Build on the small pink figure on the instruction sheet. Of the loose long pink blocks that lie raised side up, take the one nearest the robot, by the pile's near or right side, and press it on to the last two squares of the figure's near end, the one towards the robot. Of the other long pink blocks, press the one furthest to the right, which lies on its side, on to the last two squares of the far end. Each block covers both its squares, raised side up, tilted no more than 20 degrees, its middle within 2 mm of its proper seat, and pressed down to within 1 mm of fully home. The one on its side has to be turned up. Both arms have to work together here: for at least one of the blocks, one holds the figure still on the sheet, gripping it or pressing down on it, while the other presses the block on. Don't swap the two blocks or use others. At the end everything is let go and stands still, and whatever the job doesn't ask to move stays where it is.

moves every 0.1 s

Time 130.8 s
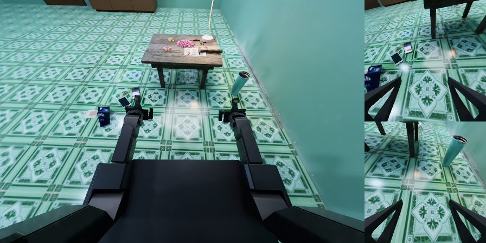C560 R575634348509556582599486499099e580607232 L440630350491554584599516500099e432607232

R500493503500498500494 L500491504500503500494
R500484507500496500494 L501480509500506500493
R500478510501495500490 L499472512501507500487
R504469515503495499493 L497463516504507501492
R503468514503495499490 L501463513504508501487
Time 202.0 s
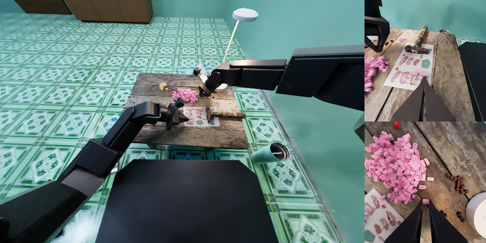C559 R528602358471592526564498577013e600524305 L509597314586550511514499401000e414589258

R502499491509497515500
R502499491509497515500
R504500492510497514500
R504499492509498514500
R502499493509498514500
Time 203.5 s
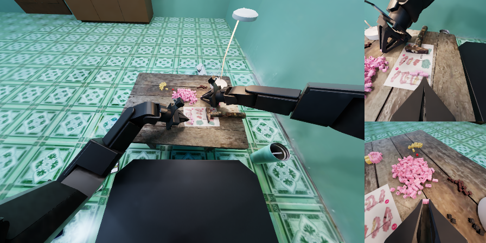C559 R529603354433557547557501582013e615537292 L509597314586550511514499401000e414589258

R503499502
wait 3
R500502500
R500504500
R500505500
R499506499
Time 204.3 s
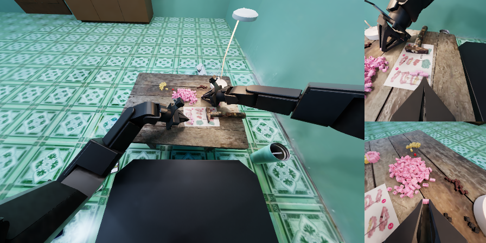C559 R530603356433557548558499581013e615537291 L509597314586550511514499401000e414589258

R497508498
R497510497
R497510496
R497510496
R497509496499500500514
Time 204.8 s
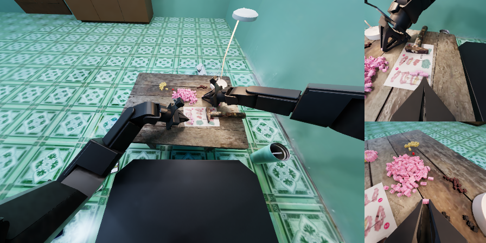C559 R531604356433556549559499581014e615537291 L509597314586550511514499401000e414589258

R497509496498500500514
R500500500500500500511
R500500500
hold
R496501499
R496500499
R496497499
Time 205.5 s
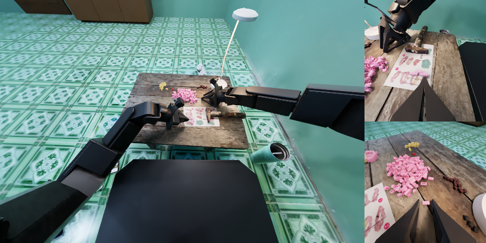C559 R531604356433556549559499581026e615537291 L509597314586550511514499401000e414589258

R498494499
R495494499498497499500
R492494501497494497500
R493494503498496498500
R494497507499498499500
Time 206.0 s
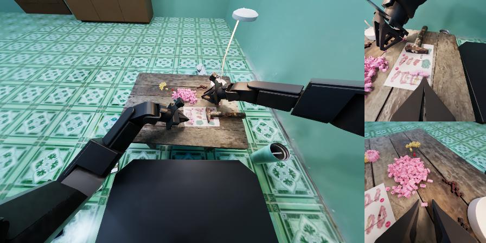C559 R531602357433560545555499583026e614535293 L509597314586550511514499401000e414589258

R491502502497496498500
R492504501498497498500
R495503502
R497506499
R498507498
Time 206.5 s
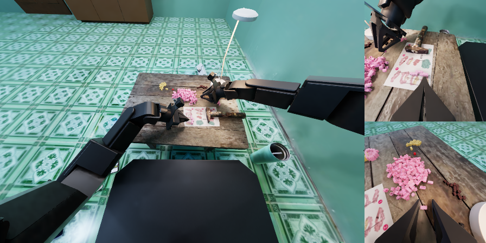C559 R530602359434561543554499584026e613535294 L509597314586550511514499401000e414589258

R496506497
R495505496
R495505496
R495505496
R496504496
R496505496
R497503497
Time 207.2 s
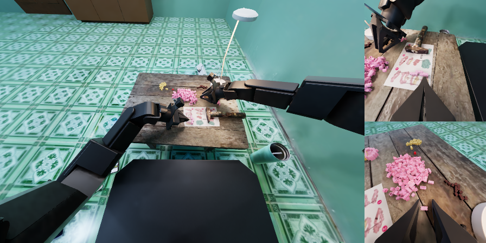C559 R529603358434562542553499585026e612535295 L509597314586550511514499401000e414589258

R498502498
R499502499
hold
hold
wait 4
R500502500
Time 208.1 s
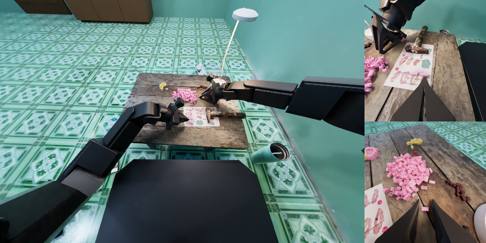C559 R528604358433562542553499585026e612535295 L509597314586550511514499401000e414589258

R500502500
R500503499
hold
hold
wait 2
R500501499500500500482
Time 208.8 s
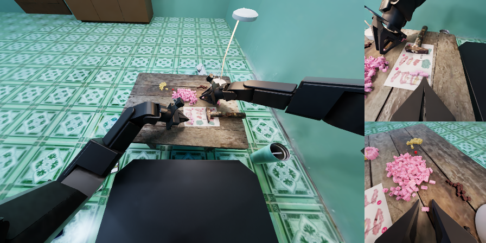C559 R528604358433561542553500585022e611535295 L509597314586550511514499401000e414589258

R500501499500500500482
R500501499499500500491
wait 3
R500496499500500500506 L504501501
R500491500 L509503501500499500500
R501484496 L512504501
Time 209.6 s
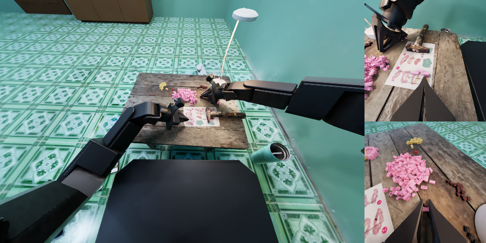C559 R528604358434562542553500585012e611535295 L509598315585551513515500401000e415589258

R501477494 L515503499
R496471482501492502500 L514504499499499499500
R496469474502486502500 L512505498
R498473483503490501500 L509505496
R494484478502488501500 L507507496
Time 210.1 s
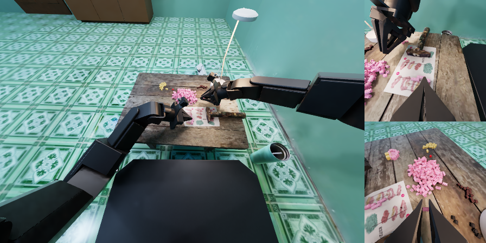C559 R526597348428562530540501592012e615531293 L513597316585550515516502401000e418591258

R488491469502484501500 L505509496
R492491480502490501500e504500496 L505509496
R491491480502490501500e503501497 L504511496
R490492477502487502500 L505511495
R490493480501490502500 L505510495
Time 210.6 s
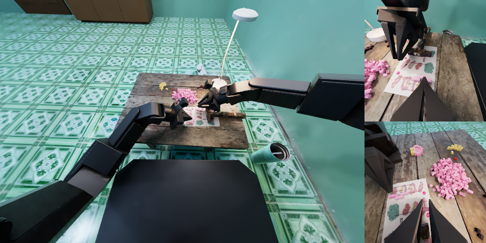C559 R521598335423562514518501598012e616531293 L513598316585550515517502401000e418591258

R491493485501492501500 L505510495
R491495483501491501500 L504510495
R491494482501491501500 L504510495
R490494485501492501500 L504510495
R490493489502493502500 L504509495
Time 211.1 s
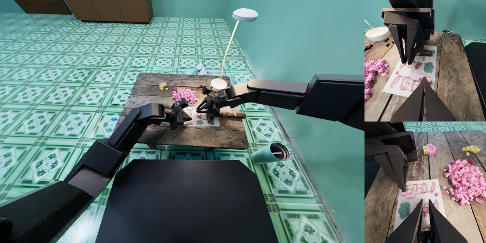C559 R519599328422563504507501600012e615532293 L513599316585550515516502401000e418591258

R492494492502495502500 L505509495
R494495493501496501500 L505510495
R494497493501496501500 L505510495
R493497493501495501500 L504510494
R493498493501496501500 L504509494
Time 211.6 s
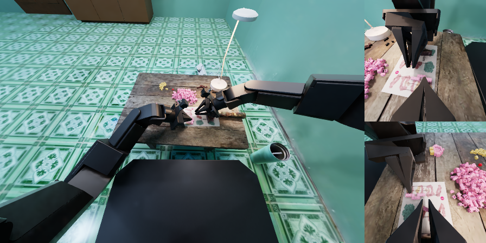C559 R517599325422562500500501600009e614532294 L513600316585550515517502401000e418591258

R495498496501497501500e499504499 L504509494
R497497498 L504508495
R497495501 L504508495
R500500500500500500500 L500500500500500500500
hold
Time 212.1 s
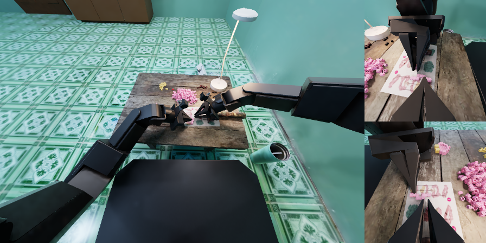C559 R517602322422563496497503600008e613534294 L513600316585550515516502401000e418591257

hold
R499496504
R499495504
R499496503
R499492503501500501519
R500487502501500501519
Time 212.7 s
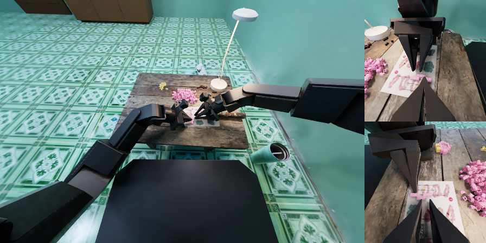C559 R517602321423563496497503600020e613534294 L513600316585550515516502401000e418591257

R501480503501500500512
R502473504
R504470504
R509472505
R512477507
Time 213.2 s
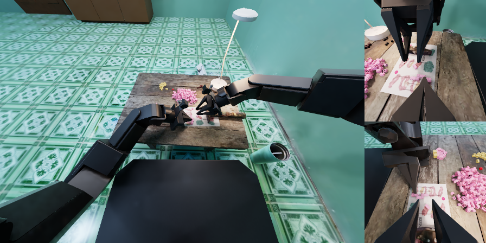C559 R519593324423564496497503600026e615529294 L513600316585550515516502401000e418591257

R511478507
R507485504
R504491503
R502495501
R502495500
R502495500
R502495500
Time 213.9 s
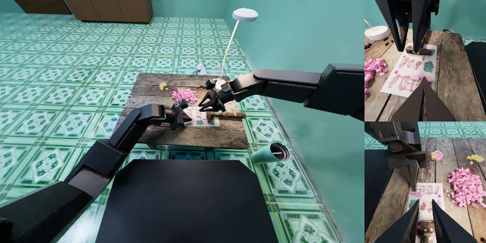C559 R521590325423564496497502600026e617526293 L513600316585550515516502401000e418591257

R501495500
R499496500
R499497500
hold
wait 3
R500503500499506497500
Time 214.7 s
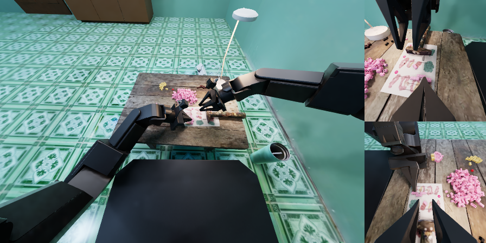C559 R521589326423564498499502600026e617526292 L513600316585550515516502401000e418591257

R499506500498513494500
R498508494497513493500
R496509489496512493500
R495512488496512493500
R496513487496512493500
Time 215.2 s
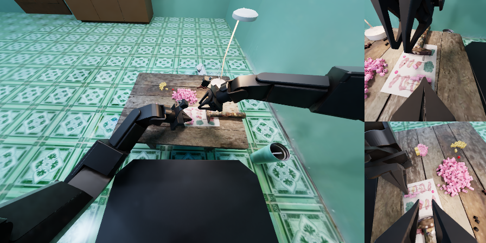C559 R521590329434573517527502596026e618527291 L513600316585550515516502401000e418591257

R496513488496512493500
R495513488495512493500
R493513487495511493500
R491513487496511493500e489518506
R488512487496511494500e486520508
